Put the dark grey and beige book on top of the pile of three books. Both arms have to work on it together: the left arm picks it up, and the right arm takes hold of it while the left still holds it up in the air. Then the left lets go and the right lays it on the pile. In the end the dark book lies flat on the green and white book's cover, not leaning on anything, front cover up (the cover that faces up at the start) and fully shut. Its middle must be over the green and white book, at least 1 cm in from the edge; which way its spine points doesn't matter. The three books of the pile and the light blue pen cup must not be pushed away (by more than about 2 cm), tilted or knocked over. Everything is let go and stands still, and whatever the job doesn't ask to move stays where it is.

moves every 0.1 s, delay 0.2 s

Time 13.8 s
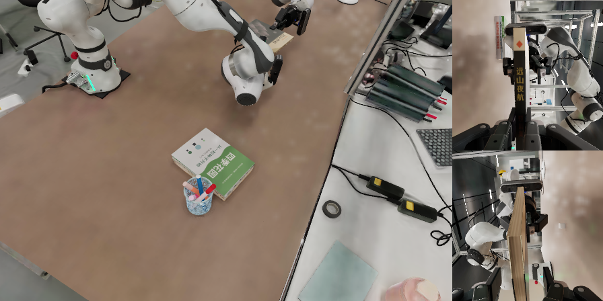C555 R550667510524502597497600498055e446587457 L561668535441500419501400500013e553592669

R500499500500500499460
R500500500500500499460
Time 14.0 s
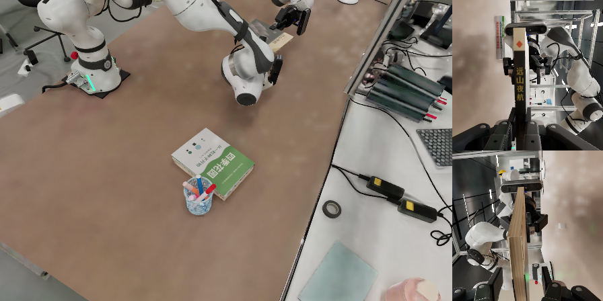C555 R550666510524502597498600498042e446587457 L561668535441500419500400500013e553592669

R500500500500500499468
R500500500500500499477
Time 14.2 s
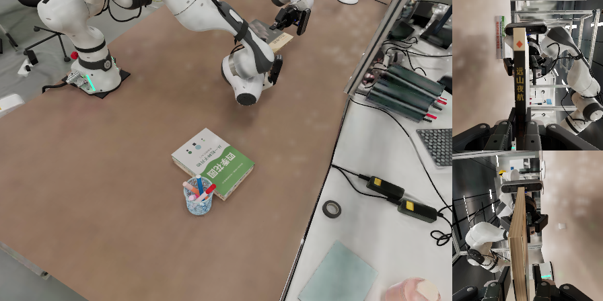C555 R550666510524502597498600498023e446586457 L561668535441500419500400500013e552592669

R500499500500500499486
R500499501500500499488
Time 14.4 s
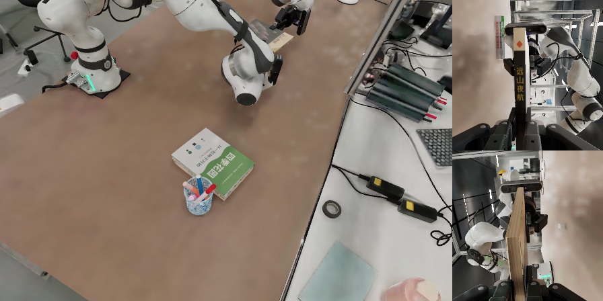C555 R550667510524502597498600498013e446586457 L561667535441500420500400500013e552592669

R500499501500500499488
R500499501500500499488
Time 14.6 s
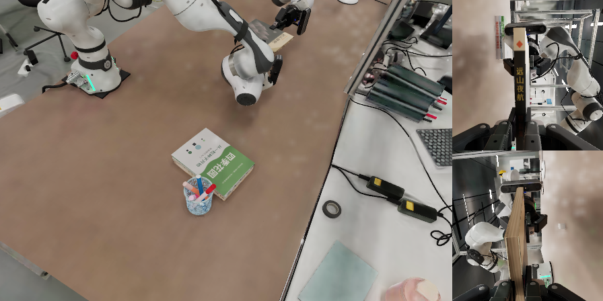C555 R550667510524502597498600498013e446586457 L561667535441500420500400500013e552592669

hold
hold
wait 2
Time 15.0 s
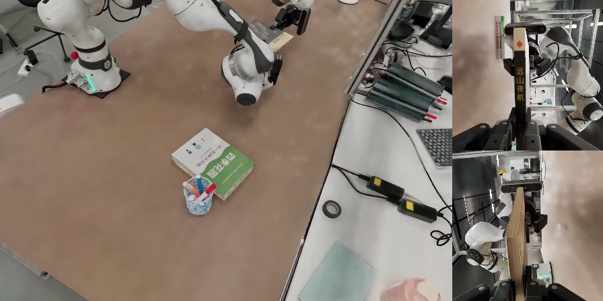C555 R550667510524502597498600498013e446586457 L561667535441500420500400500013e552592669

L500501500500500500538
L501501500500500500538
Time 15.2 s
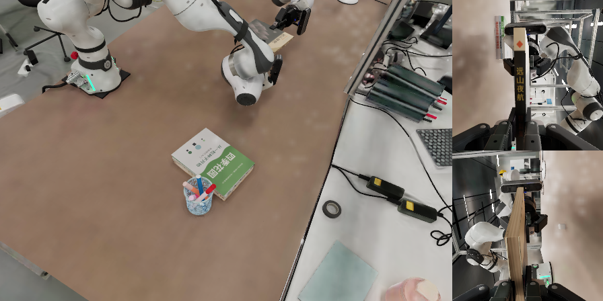C555 R550667510524502597499600498013e446586457 L561667535441500420500400500013e552592669

L501501500500500500536
L501501501500500500526
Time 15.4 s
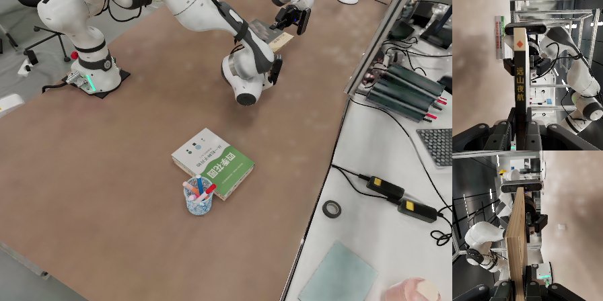C555 R550667510524502597499600498013e446586457 L561667535441500420500400500024e552592669

R495499493 L505501507500500500518
R490499485 L510501513500500500509
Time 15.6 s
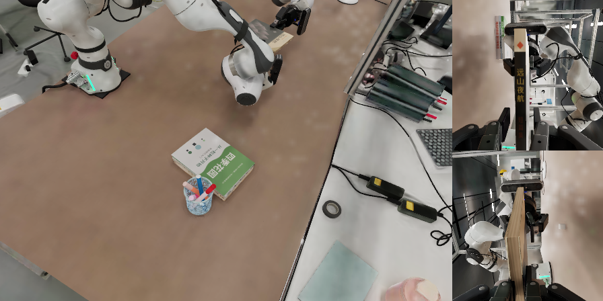C555 R550667510524502597499600498013e446586457 L561667535441500420500400500042e552592669

R476499466500503502490 L517501522
R463498450501506502490 L521499531
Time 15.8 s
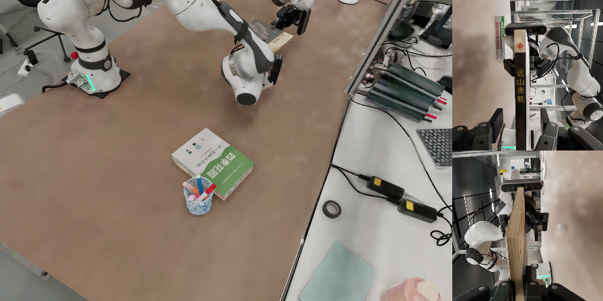C555 R550667510524503597499600498013e445586457 L562668535441500419500400500051e553592669

R452499435501515503490 L519497530
R446501428501522503490 L514496527
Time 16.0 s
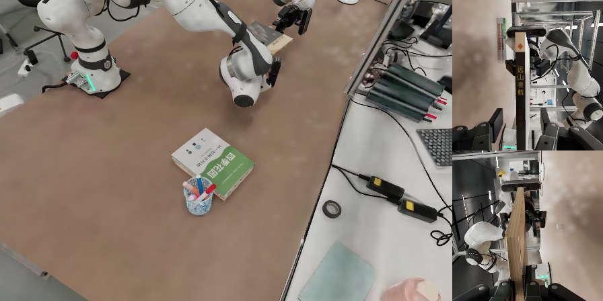C555 R547668504527503596498600497013e443584455 L565669538441500419500400500051e554592670

R443501427501529504490 L506496518
R442502430500532505490 L499496510
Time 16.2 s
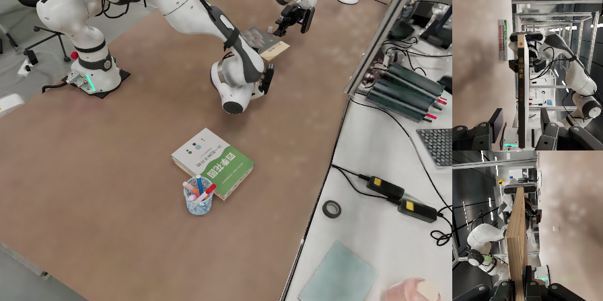C555 R541669492536503593497600498013e439580452 L569669542441500419500400500051e555591672

R443504434499533506490 L496496506
R443504436499533506490 L495496504
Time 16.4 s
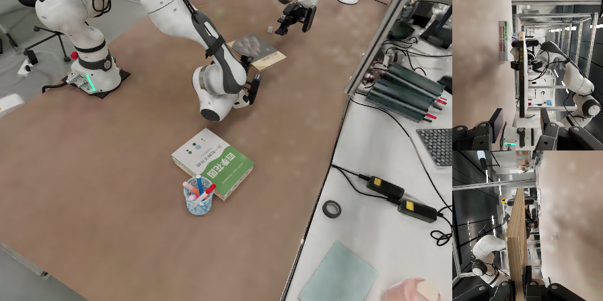C555 R534671479551503586495600500013e432575450 L570669544441500419501400500051e556591673

R445503437499532506490 L496496504
R446503435499532506490 L497497504
